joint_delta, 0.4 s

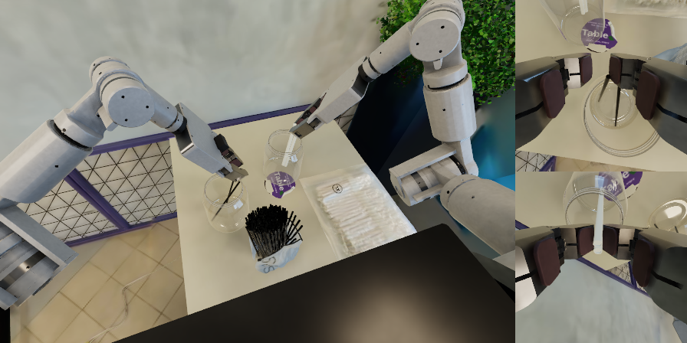R joints 147 -72 69 102 53 -113 -2, 586 -327 256, 36 36 -86, -69 72 1, 18. L joints -141 -103 150 -79 -46 85 15, 529 -120 194, 8 -48 -87, -100 -4 -6, 34. Torso joints 345. Base. Head -19 55. Camera 57 -21 820, 57 -19 -80, -31 -95 0

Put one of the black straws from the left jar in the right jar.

R500500500500500500500499 L450446520587495531503499 B500500499 E500500
